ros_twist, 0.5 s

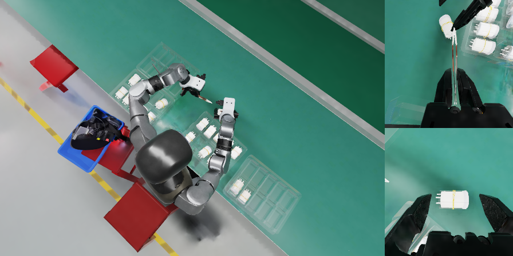R 376 71 65, 46 45 -77, 70 -72 0, 76. L 312 197 112, 21 -55 -81, -93 -37 1, 7. Camera 50 -86 1009, 15 19 -97, 78 -63 0

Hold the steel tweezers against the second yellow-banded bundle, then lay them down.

right_twist: {linear: {x: -0.087, y: -0.182, z: 0.082}, angular: {x: 0.13, y: -0.13, z: 0.01}}
right_gripper: {position: 0.077}
left_twist: {linear: {x: 0.020, y: -0.068, z: -0.003}, angular: {x: -0.01, y: 0.00, z: 0.08}}
left_gripper: {position: 0.000}
